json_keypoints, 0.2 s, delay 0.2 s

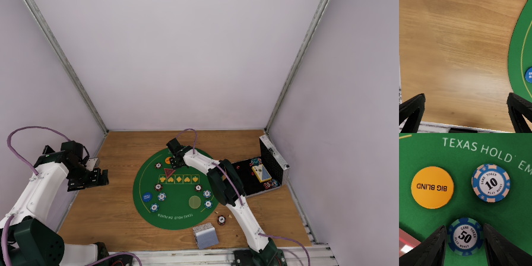R 458 49 22, 41 21 -89, 42 -91 -2, 39. L 267 384 159, 16 3 -99, 17 -98 0, 88. Camera -64 -50 817, 69 -3 -72, -3 -100 1
{"right": {"points": [408.3, 23.9, 128.2, 445.5, 76.0, 22.6, 469.9, 22.8, 21.2]}, "left": {"points": [247.6, 380.7, 277.0, 276.2, 330.4, 158.7, 257.5, 437.2, 158.5]}}

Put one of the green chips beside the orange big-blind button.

{"right": {"points": [409.7, 29.4, 123.7, 451.9, 77.6, 18.6, 473.8, 26.6, 18.6]}, "left": {"points": [247.5, 380.6, 277.0, 276.2, 330.3, 158.8, 257.5, 437.1, 158.5]}}
